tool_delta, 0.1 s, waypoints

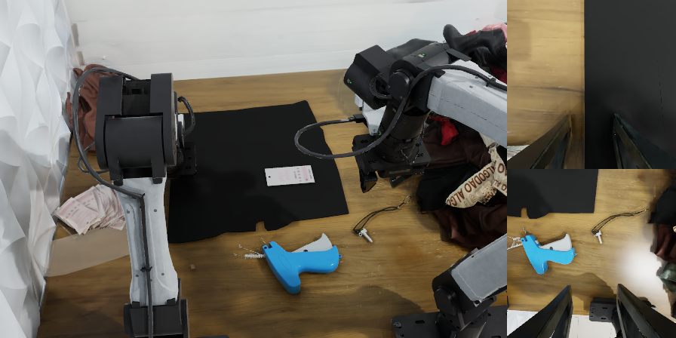R 198 682 657, -6 99 16, 98 3 21, 47. L -168 853 854, -3 87 50, 100 -1 8, 44. Camera 869, 0 70 71, 100 0 0

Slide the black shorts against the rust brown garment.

R511526468501504497501 L491500506501497501499
